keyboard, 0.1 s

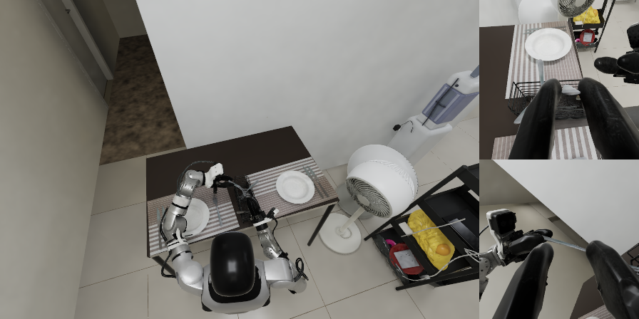R 24 813 421, -36 -43 83, 39 74 55, 28. L -58 760 477, 86 47 18, 20 1 -98, 13. Camera 1061, -2 79 62, 100 3 0

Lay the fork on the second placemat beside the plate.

L> a1 s2 i2 x13
